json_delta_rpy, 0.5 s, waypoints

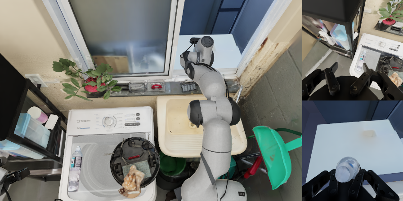R 804 -703 361, 41 -19 -89, -40 -91 1, 60. L 348 390 591, 46 0 -89, 0 -100 0, 88. Camera 51 -84 1406, 45 -17 -88, -35 -93 0

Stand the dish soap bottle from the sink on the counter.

{"right": {"position": {"x": 0.2, "y": 0.4, "z": -9.9}, "rotation": {"roll": 0.1, "pitch": 0.1, "yaw": -0.1}, "grip": 0.23}}
